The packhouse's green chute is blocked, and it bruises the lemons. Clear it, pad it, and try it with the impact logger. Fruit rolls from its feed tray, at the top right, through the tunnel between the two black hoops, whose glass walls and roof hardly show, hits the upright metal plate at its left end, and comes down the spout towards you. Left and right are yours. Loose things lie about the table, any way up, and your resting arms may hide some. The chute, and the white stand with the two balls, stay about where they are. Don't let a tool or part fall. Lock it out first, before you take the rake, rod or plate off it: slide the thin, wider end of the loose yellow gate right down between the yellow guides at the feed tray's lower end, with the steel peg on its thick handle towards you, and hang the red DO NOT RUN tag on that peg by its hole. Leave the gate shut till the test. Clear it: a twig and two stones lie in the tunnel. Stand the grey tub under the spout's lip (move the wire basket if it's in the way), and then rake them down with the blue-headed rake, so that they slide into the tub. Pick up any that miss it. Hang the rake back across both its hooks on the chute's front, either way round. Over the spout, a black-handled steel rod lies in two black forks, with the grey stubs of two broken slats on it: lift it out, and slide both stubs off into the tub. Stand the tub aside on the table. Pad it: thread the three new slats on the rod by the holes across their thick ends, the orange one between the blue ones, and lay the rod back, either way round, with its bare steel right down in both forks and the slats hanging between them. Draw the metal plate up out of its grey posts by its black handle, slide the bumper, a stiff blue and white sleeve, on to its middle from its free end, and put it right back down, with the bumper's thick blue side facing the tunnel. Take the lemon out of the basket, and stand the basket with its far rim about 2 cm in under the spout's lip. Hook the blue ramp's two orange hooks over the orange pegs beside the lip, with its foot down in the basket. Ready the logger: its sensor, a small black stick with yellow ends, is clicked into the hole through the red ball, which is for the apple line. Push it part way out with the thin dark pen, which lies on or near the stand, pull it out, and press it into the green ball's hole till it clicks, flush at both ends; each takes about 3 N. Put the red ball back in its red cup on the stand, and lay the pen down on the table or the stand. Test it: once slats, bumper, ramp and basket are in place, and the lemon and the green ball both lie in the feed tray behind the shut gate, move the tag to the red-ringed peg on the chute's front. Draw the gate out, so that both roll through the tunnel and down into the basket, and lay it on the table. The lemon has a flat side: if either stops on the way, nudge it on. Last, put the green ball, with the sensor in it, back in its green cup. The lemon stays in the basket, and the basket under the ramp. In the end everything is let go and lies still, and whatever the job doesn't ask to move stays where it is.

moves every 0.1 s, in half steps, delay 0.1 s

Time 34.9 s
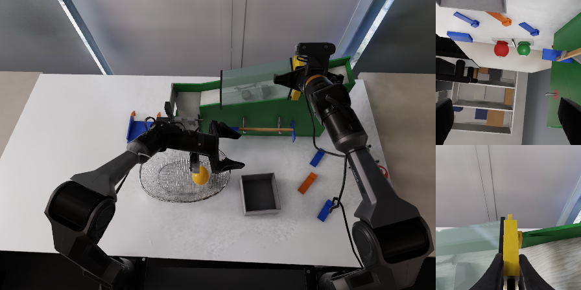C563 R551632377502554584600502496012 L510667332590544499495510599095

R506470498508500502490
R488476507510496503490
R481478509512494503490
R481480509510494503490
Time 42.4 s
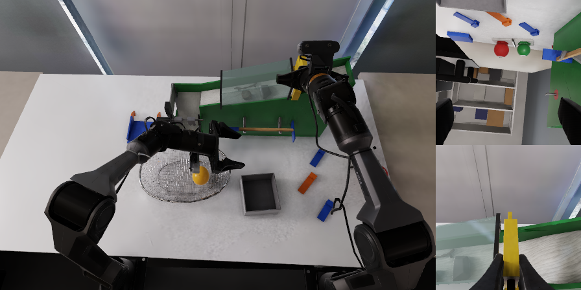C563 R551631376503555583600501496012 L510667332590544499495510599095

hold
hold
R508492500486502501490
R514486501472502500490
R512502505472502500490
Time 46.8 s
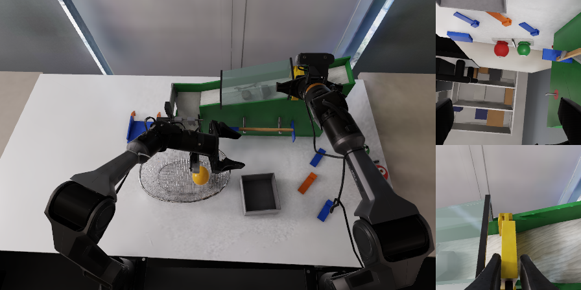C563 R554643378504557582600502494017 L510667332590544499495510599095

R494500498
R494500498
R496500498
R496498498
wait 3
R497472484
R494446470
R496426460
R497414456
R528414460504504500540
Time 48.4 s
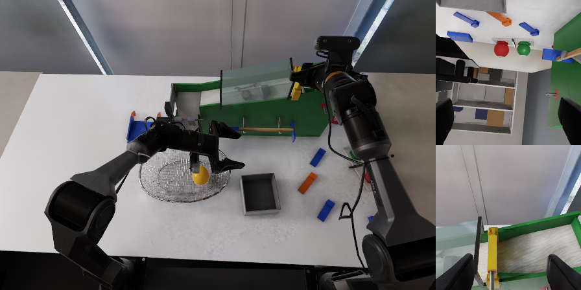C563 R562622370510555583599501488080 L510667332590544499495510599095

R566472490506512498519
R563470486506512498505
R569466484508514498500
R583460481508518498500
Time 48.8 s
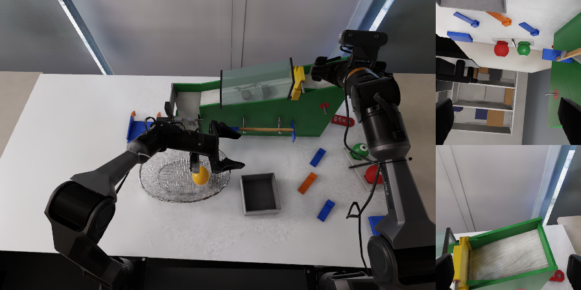C563 R573618368517552583598500480099 L510667332590544499495510599095

R563468484506514498500
R563466478506514498500
R569464474508514496500
R582460471508518496500
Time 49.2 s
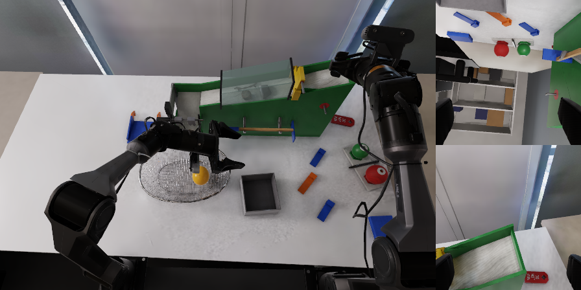C563 R584614366525550583596500472099 L510667332590544499495510599095

R563466476506514496500
R562466472506514496500
R568466468506514496500
R580460461508518494500
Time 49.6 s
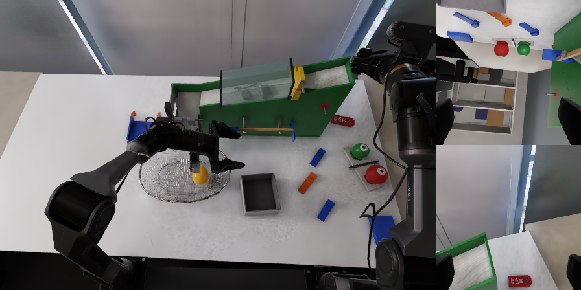C563 R595609363532547582593499464099 L510667332590544499495510599095

R558468468506514496500
R556468467506514496500
R562466460506516494500
R575460451508518494500
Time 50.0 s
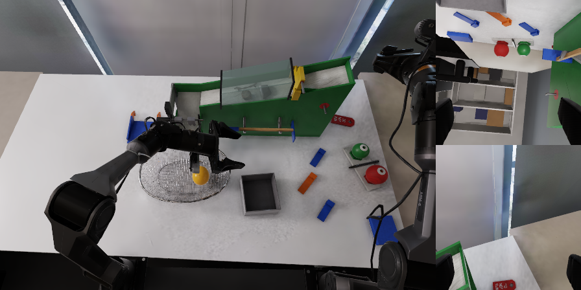C563 R605605358540544581590498457099 L510667332590544499495510599095

R558466460506514494500
R556466459506514494500
R557466454506516494500
R567462446506520494500
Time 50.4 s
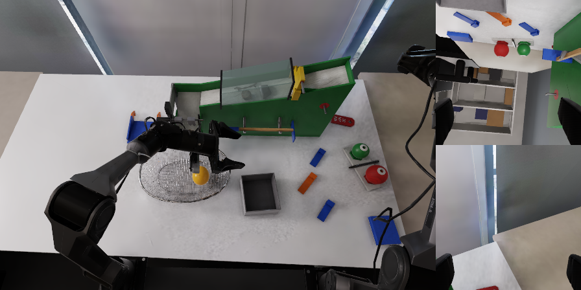C563 R615600352548540578586497449099 L510667332590544499495510599095

R552468457506514496500
R551470453504514494500
R557470448504516492500
R565468440504520494500
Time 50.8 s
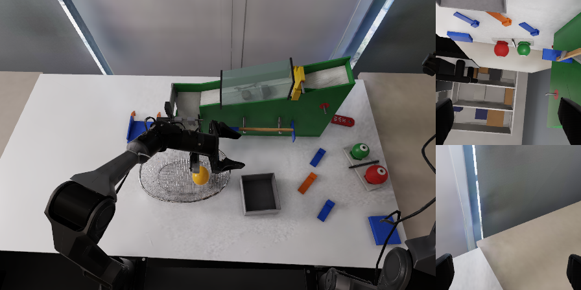C563 R624596345556538574581496441099 L510667332590544499495510599095

R547474453504514496500
R554492467498514496500
R565510478494512498500
R569520484492512500500
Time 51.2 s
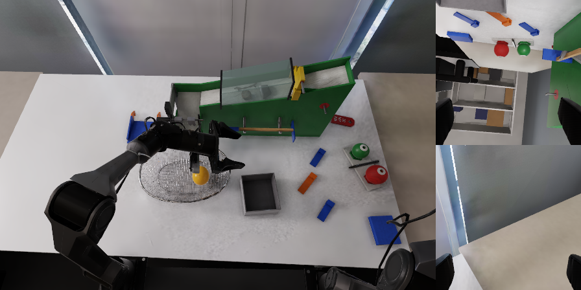C563 R634592338563535569575494435099 L510667332590544499495510599095

R553546513486504503500
R534564538484498507500
R523574555483492509500
R516554541488494507500
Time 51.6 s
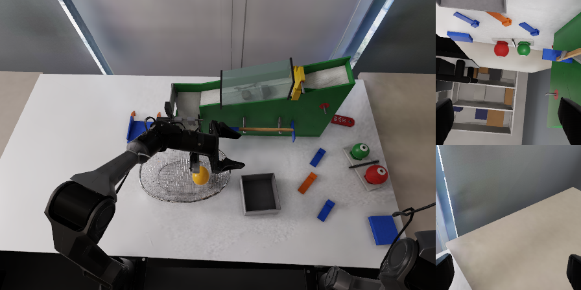C563 R640601342562543566575491435099 L510667332590544499495510599095

R509552542490492507500
R505556544490492507500
R503566554488490509500
R503552544490490507500
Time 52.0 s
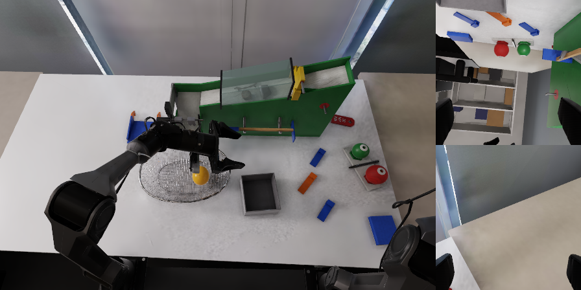C563 R642611348558550565578490438099 L510667332590544499495510599095

R499554546490490507500
R495556548490488507500
R491566555488488507500
R495552542492490504500
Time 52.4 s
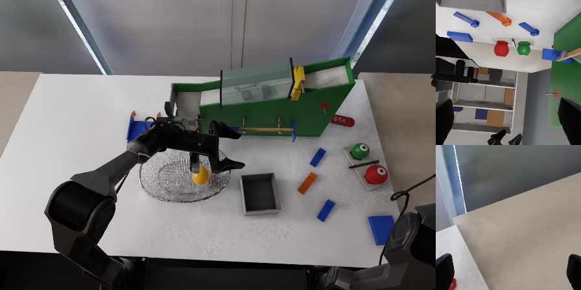C563 R641621355552556564581490443099 L510667332590544499495510599095

R492556541492490506500
R491560543492490506500
R489572551490488507500
R492558539492492506500
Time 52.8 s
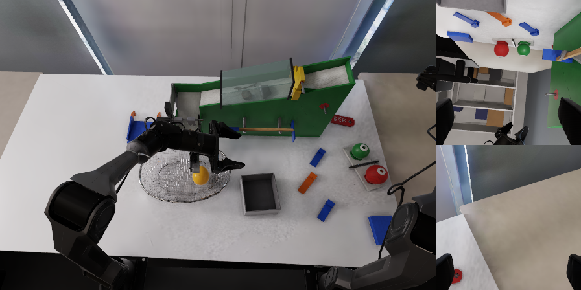C563 R640630361547562563584490447099 L510667332590544499495510599095

R490562539492490506500
R488566539490490507500
R485576545488488509500
R490562535492492506500
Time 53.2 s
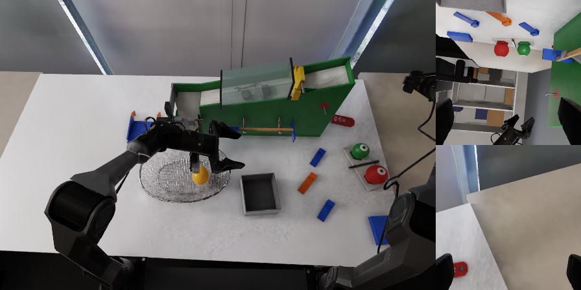C563 R638641366542568561587490452099 L510667332590544499495510599095

R486560535492490506500
R484562535492490506500
R480576539490488509500
R486558531494492506500
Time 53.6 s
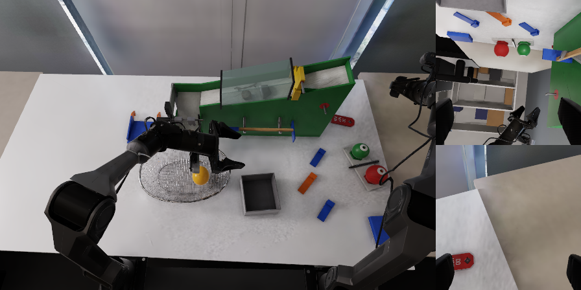C563 R636652371536573558590491457099 L510667332590544499495510599095

R484558529494492506500
R482562531494490506500
R478576533490488509500
R484562527492492506500
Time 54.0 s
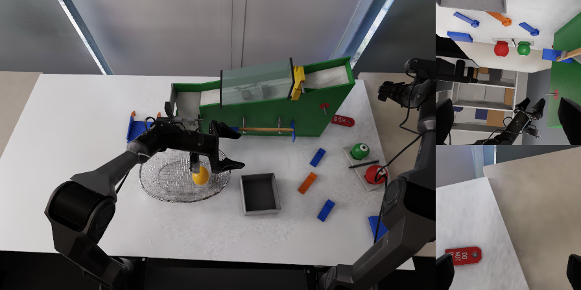C563 R632663375530577556592492461099 L510667332590544499495510599095

R481564523492492506500
R477566525492492508500
R476574528492490508500
R481558521494492506500
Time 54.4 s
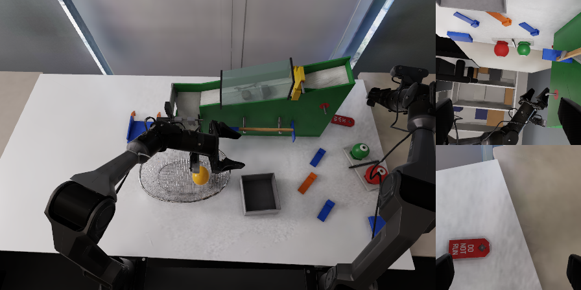C563 R629674378524582552594494466099 L510667332590544499495510599095

R479560521494492506500
R477566521494492508500
R473574522492490508500
R479560517494492506500
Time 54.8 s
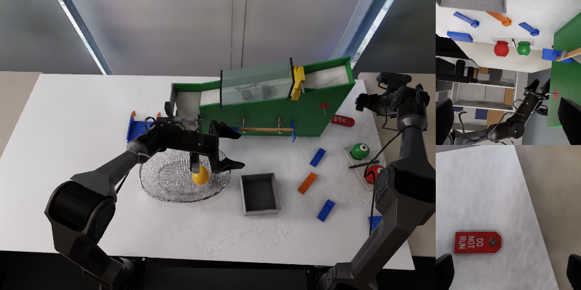C563 R625685380518586549595497470099 L510667332590544499495510599095

R481552513494494506500
R483542513496494504500
R485538513498496504500
R487534511498496504500
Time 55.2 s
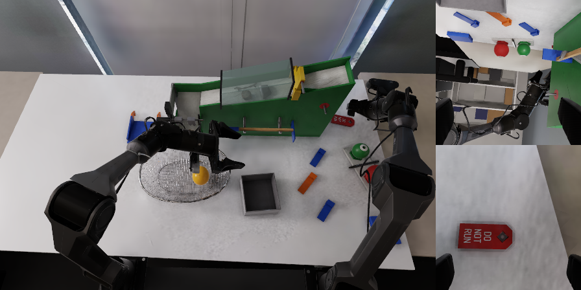C563 R622694381514588545596498473099 L510667332590544499495510599095

R489528511
R490524509500496502500
R492520508
R492520506498496502500
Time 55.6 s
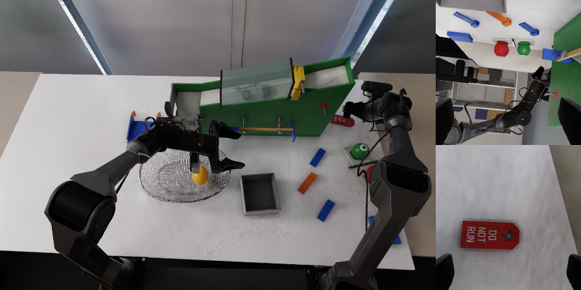C563 R620697382512589544597499475099 L510667332590544499495510599095

R492522504
R492524504498498504500
R492516504
R494512504
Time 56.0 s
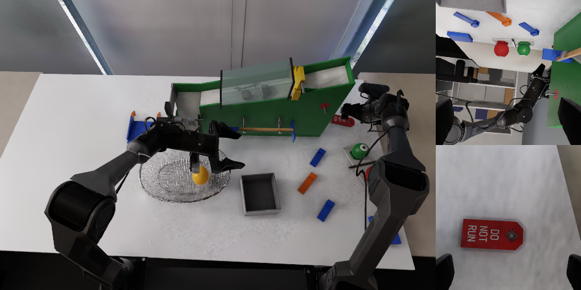C563 R619700382511589543597500476099 L510667332590544499495510599095

R496506504
R496502502
R498502502
R498502504
hold
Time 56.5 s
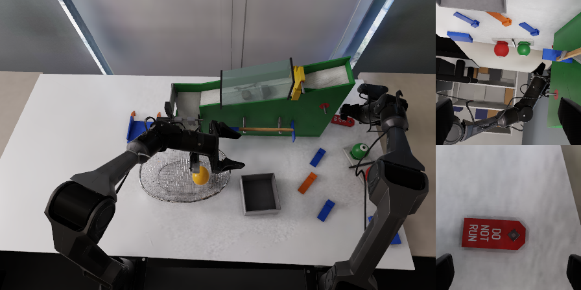C563 R619701382510590543597500476099 L510667332590544499495510599095

hold
hold
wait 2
R495526514
R491546525
